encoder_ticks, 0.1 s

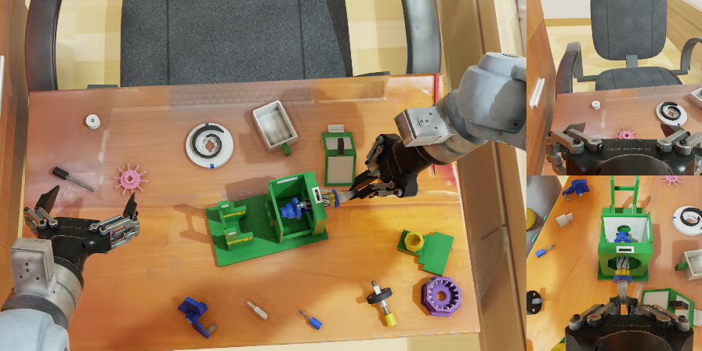R joints 8 44 -80 77 27 2 -42, 403 -150 60, -11 48 -87, 98 22 -1, 9. L joints 88 -81 -31 -114 -6 30 6, 408 210 131, 79 -13 -60, -15 -99 2, 104. Camera 102 -2 1099, 31 -2 -95, -5 -100 0
2141,2551,1133,2924,2360,2075,1566,9,3045,1131,1696,748,1975,2386,2115,104

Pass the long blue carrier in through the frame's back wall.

2142,2551,1134,2927,2361,2072,1568,0,3045,1131,1696,748,1975,2386,2115,104
